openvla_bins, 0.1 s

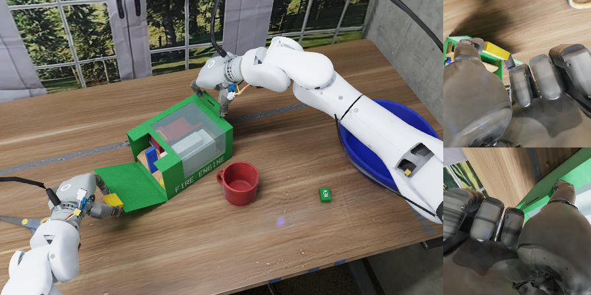R -15 -114 969, 17 36 92, 65 66 -38, 66, tips -65 -125 235, -64 -208 236, -23 -143 136, -2 -144 133, 17 -151 126. L -252 125 876, 17 47 87, -64 -61 46, 37, tips -79 140 220, -80 188 221, -45 148 126, -24 150 123, -4 157 116. Camera 852, 0 -61 -79

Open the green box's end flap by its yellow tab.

128 128 128 128 128 128 60 128 128 128 128 128 128 128 128 128 128 128 128 128 128 128 126 132 131 127 127 129 76 128 128 128 128 128 128 128 128 128 128 128 128 128 128 128
